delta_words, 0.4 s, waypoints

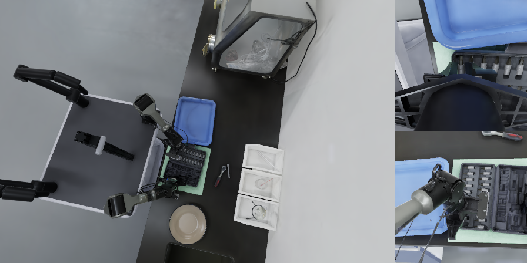R -127 1307 40, 10 94 34, 99 -5 -16, 0. L -128 1291 242, -10 99 3, 95 11 -28, 11. Camera 1337, 1 97 26, 100 -1 0

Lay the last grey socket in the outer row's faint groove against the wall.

R left 4 down 11 near 1 tipaway 0 L left 1 up 6 near 3 tipnear 1 close 7
